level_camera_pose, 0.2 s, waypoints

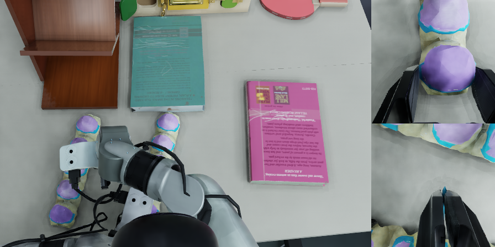R -122 820 280, -20 98 8, -14 -11 98, 3. L -42 842 196, 16 76 63, 97 0 -25, 45. Camera 854, 4 91 42, 100 -5 0
R469705320480598508486489598003 L490711299516576563597500475045

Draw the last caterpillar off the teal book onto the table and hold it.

R467708316484598510473485595000 L490711299516576563597500475040
